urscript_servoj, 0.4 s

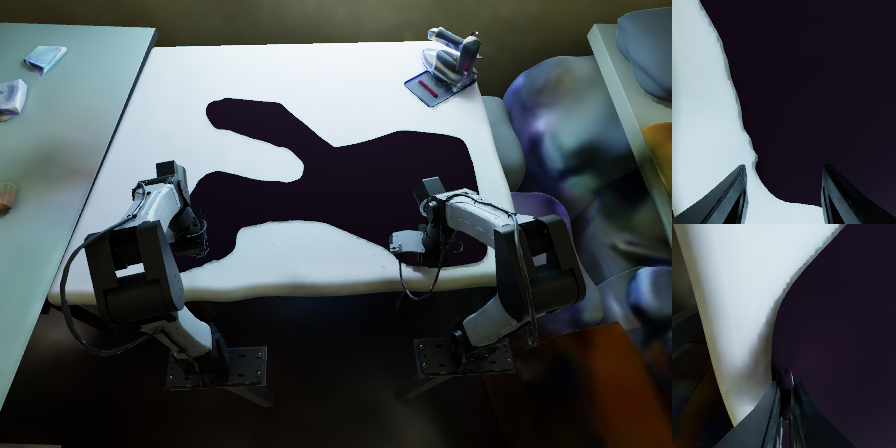R joints 12 90 46 -48 0 -74, 224 -222 23, -3 -1 -100, 100 -7 -3, 8. L joints 12 94 58 -52 -1 -90, 275 330 56, 4 3 -100, 98 21 4, 47. Camera -148 29 908, 48 -3 -88, -5 -100 1
servoj([0.2113, 1.5754, 0.8031, -0.8365, 0.0023, -1.2870]) # right
rq_move(233) # right
servoj([0.2034, 1.6362, 1.0121, -0.9062, -0.0221, -1.5788]) # left
rq_move(133) # left

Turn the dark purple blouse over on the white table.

servoj([0.2002, 1.5719, 0.8133, -0.8290, 0.0047, -1.2793]) # right
rq_move(255) # right
servoj([0.2230, 1.6839, 1.0006, -0.8942, 0.0085, -1.7132]) # left
rq_move(136) # left
